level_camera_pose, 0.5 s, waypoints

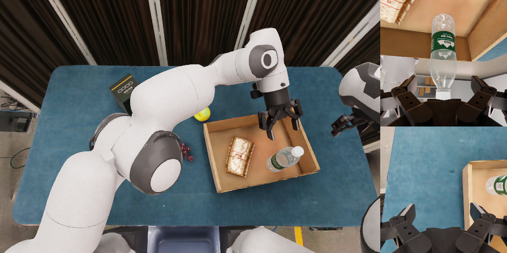R 520 674 242, 4 98 -21, -98 0 -19, 85. L 316 686 240, 31 57 -76, 93 0 38, 85. Camera 885, 1 93 36, 100 -1 0
R630669311504598479402500481085 L579672310531557424593500538085

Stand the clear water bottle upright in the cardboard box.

R630668311504598479402500481085 L579670311530558424593501538085
